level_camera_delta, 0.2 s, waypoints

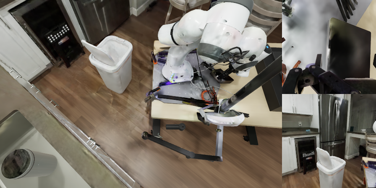R 574 900 602, -13 97 19, 80 -1 60, 88. Camera 773, 0 89 45, 100 0 0

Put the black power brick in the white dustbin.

R501514503498500499500
